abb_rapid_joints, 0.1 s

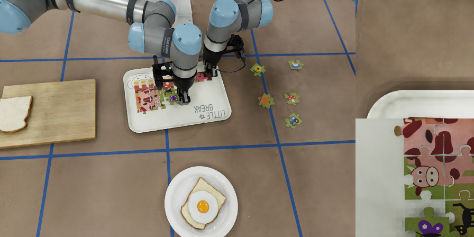R joints 23 -34 74 -88 104 158, 411 49 33, 0 0 -100, -100 -9 0, 45. L joints -20 -114 -104 -96 -103 -174, 303 163 17, 0 0 -100, 99 11 0, 0. Camera 852 -40 828, -41 8 -91, 8 100 5
T_ROB_R: MoveAbsJ [23.4,-34.1,74.0,-87.8,104.4,157.9], vmax, fine, tool0;
T_ROB_R: g_MoveTo 44.6;
T_ROB_L: MoveAbsJ [-20.3,-114.1,-104.0,-96.0,-103.5,-173.5], vmax, fine, tool0;
T_ROB_L: g_MoveTo 0.0;

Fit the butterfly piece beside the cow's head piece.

T_ROB_R: MoveAbsJ [23.6,-35.4,73.8,-86.6,104.6,157.7], vmax, fine, tool0;
T_ROB_R: g_MoveTo 34.8;
T_ROB_L: MoveAbsJ [-20.4,-114.1,-103.9,-95.8,-103.5,-173.5], vmax, fine, tool0;
